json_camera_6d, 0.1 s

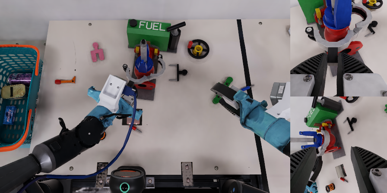R 198 -3 532, -44 -48 76, 57 50 65, 53. L -53 -27 641, 36 -50 79, 89 44 -13, 16. Camera 709, -1 -28 -96
{"right": {"position": [0.198, -0.003, 0.532], "rotation": [0.691, -0.720, -0.053, 0.572, 0.500, 0.651], "gripper": 0.053}, "left": {"position": [-0.053, -0.027, 0.641], "rotation": [0.279, -0.747, -0.603, 0.890, 0.437, -0.130], "gripper": 0.016}}

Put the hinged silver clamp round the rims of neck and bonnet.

{"right": {"position": [0.198, -0.003, 0.532], "rotation": [0.690, -0.722, -0.053, 0.572, 0.499, 0.650], "gripper": 0.053}, "left": {"position": [-0.046, -0.028, 0.642], "rotation": [0.283, -0.745, -0.604, 0.878, 0.454, -0.150], "gripper": 0.000}}
